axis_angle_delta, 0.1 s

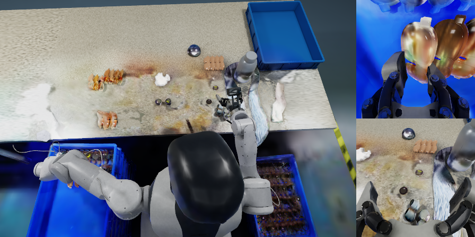R 555 -240 207, 96 15 -24, 15 -99 -3, 126. L 169 718 -92, -1 0 -100, -4 -100 0, 29. Camera -42 47 1202, 41 0 -91, -4 -100 -1

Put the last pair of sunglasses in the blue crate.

left position: 0.2 0.1 -0.4; rotation: 0.11 -0.99 0.03 0.3; gripper: 2.2
